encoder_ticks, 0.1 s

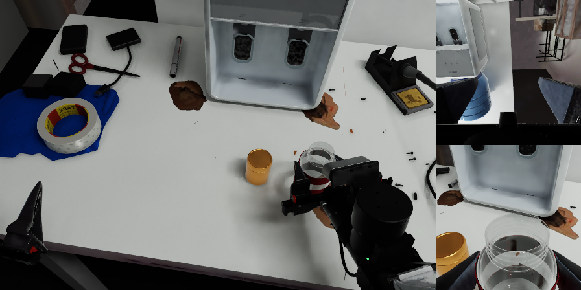R joints 25 108 38 54 2 0, 424 -103 84, 88 39 -28, 41 -91 0, 62. L joints 2 4 5 0 1 5, 244 303 200, 100 -3 0, 3 100 6, 88. Camera 70 -3 611, 56 11 -82, 19 -98 0
2334,3279,2478,2657,2075,2050,62,2074,2089,2101,2053,2064,2103,88

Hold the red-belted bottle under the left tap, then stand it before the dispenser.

2319,3296,2582,2587,2059,2053,21,2074,2089,2101,2053,2064,2103,88
